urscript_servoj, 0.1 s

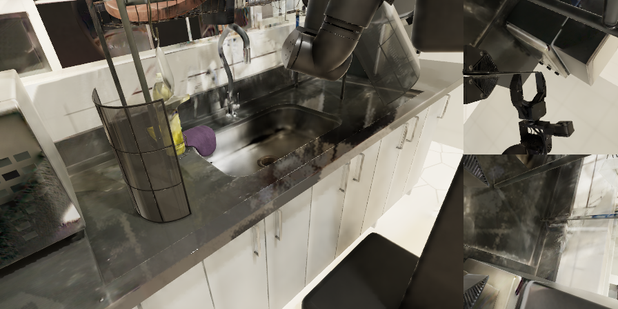R joints 34 -9 -60 -137 -4 39 75, 264 -452 278, 75 30 -60, 38 -93 1, 103. L joints -20 16 -41 -136 85 62 28, 223 -211 375, 8 -94 -34, -82 -26 51, 4. Camera -272 788 462, 71 -47 -53, -60 -80 -10
servoj([0.5986, -0.1504, -1.0395, -2.3912, -0.0653, 0.6879, 1.3030]) # right
rq_move(0) # right
servoj([-0.3509, 0.2792, -0.7230, -2.3710, 1.4904, 1.0866, 0.4893]) # left
rq_move(245) # left

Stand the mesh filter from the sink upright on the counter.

servoj([-0.5060, 0.2524, -0.8068, -2.3238, 1.4492, 1.1336, 0.4387]) # left
rq_move(255) # left
